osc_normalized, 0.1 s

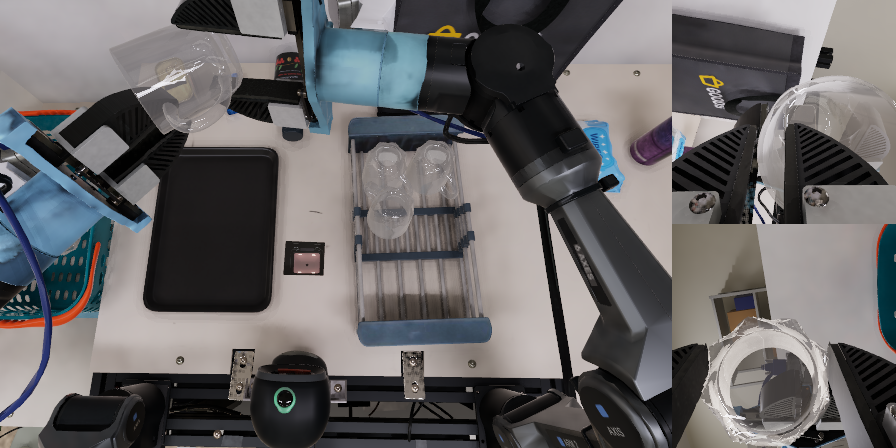R 343 89 541, 16 98 -8, -14 -6 -99, 69. L 303 131 513, 76 -64 -4, 11 8 99, 14. Camera 108 -28 832, 28 1 -96, 1 -100 -1

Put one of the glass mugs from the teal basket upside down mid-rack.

[0.000, 0.000, 0.000, 0.000, 0.000, 0.000, 0.41, 0.000, 0.002, -0.002, 0.000, 0.000, 0.000, 0.31]
